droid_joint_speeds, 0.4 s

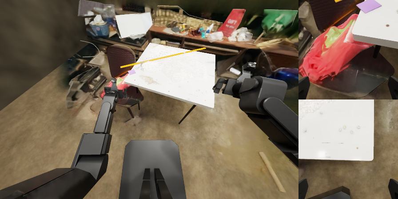R joints -8 50 21 -126 -27 -56 84, 475 -362 247, 54 -19 -82, -33 -94 1, 99. L joints 6 -9 -1 86 -1 0 -35, 607 265 83, 84 8 -54, -1 -99 -16, 99. Torso joints 40. Base. Camera 219 26 594, 50 0 -86, 0 -100 0

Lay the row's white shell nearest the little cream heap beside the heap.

[0.00, 0.00, 0.00, 0.00, 0.00, 0.00, 0.00, 0.01, 0.00, 0.00, 0.00, 0.00, 0.00, 0.00, 0.00, 0.01, 0.000, 0.049, -0.010, 0.040]
